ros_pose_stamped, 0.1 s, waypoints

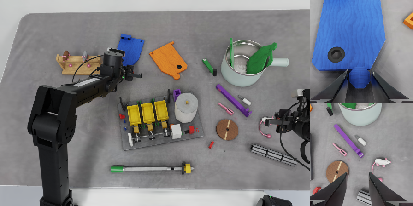R 257 -326 216, 59 10 -80, 1 -99 -12, 26. L 538 157 13, 69 -15 -71, -21 -98 0, 26. Camera -1 2 866, 41 4 -91, 2 -100 -3
right_pose: {position: {x: 0.2569, y: -0.3257, z: 0.2157}, orientation: {x: -0.948, y: 0.015, z: -0.313, w: 0.058}}
right_gripper: {position: 0.0256}
left_pose: {position: {x: 0.5385, y: 0.1568, z: 0.0133}, orientation: {x: 0.919, y: -0.096, z: 0.380, w: 0.040}}
left_gripper: {position: 0.0260}

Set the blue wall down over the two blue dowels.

right_pose: {position: {x: 0.2573, y: -0.3264, z: 0.2152}, orientation: {x: -0.948, y: 0.014, z: -0.312, w: 0.057}}
left_pose: {position: {x: 0.5377, y: 0.1563, z: 0.0321}, orientation: {x: 0.920, y: -0.094, z: 0.379, w: 0.043}}
left_gripper: {position: 0.0000}
